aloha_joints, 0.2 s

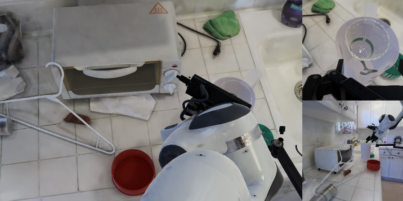R joints 5 4 -40 -131 -135 178 -38, 515 -295 223, 57 -47 -67, -64 -76 0, 88. Camera 129 -67 1076, 46 -6 -89, -12 -99 0
[0.089, 0.072, -0.696, -2.281, -2.353, 3.101, -0.671, 1.00]

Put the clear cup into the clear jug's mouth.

[0.105, 0.042, -0.710, -2.318, -2.288, 3.073, -0.742, 1.00]
